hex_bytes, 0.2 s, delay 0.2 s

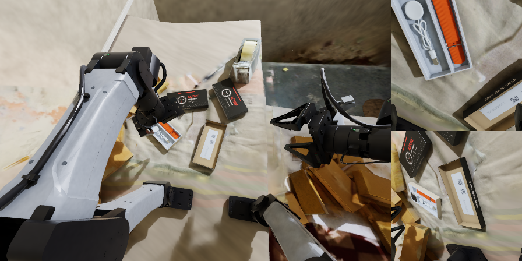R 204 353 118, -55 75 38, 55 66 -51, 98. L -137 415 189, 2 100 3, 87 -3 49, 97. Camera 565, -7 93 36, 100 8 0

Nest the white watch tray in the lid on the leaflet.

8008008008008008000028997988067F57FD701003
